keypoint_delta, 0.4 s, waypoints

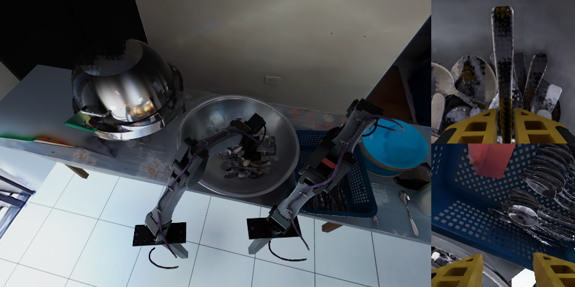R 435 757 447, -7 100 3, 39 5 -92, 36. L 178 866 484, 49 87 -5, -13 2 -99, 9. Camera 961, -2 84 54, 100 2 0

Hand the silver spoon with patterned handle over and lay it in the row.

R446478504499496518483502504 L533456474535481544526478526
